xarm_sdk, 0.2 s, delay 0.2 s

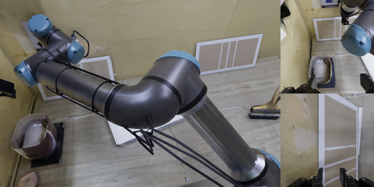R 769 228 214, 45 -1 -89, -89 0 -45, 37. L 379 327 429, 48 -3 -87, -4 -100 1, 88. Camera 3 6 787, 65 -11 -75, -20 -98 -3
right.set_servo_cartesian([768.7, 228.1, 213.6, -153.3, -0.2, -90.4])
right.set_gripper_position(356)
left.set_servo_cartesian([379.5, 326.8, 429.4, 179.3, -29.1, -2.0])
left.set_gripper_position(850)

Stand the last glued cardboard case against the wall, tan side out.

right.set_servo_cartesian([756.7, 228.1, 233.3, -153.2, -0.2, -90.3])
right.set_gripper_position(387)
